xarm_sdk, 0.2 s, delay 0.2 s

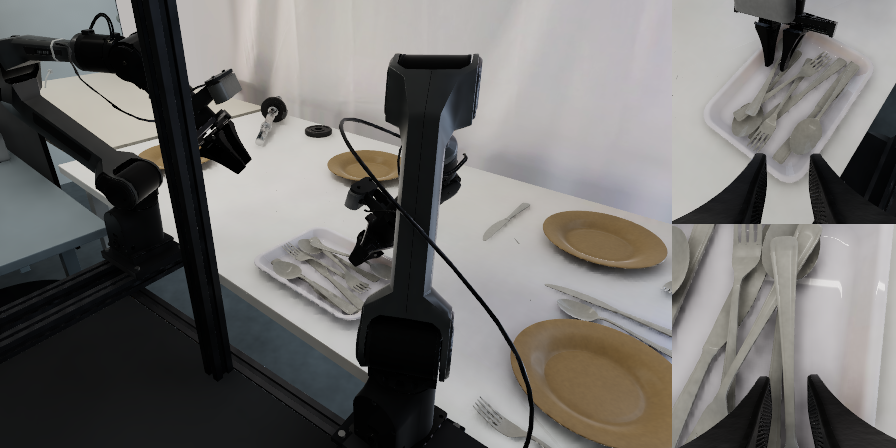R 247 -33 32, -18 55 -81, 98 20 -8, 21. L 114 127 219, 39 -56 -74, -82 -57 0, 25. Camera -320 -487 510, 65 58 -49, 67 -74 0
right.set_servo_cartesian([247.3, -32.8, 32.4, -174.1, -35.3, 98.3])
right.set_gripper_position(180)
left.set_servo_cartesian([114.4, 127.5, 218.7, -179.6, -42.7, -55.7])
left.set_gripper_position(213)

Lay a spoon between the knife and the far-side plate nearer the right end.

right.set_servo_cartesian([247.6, -32.9, 31.7, -174.1, -35.2, 98.2])
right.set_gripper_position(147)
left.set_servo_cartesian([114.2, 127.6, 218.5, -179.7, -42.6, -55.7])
left.set_gripper_position(210)
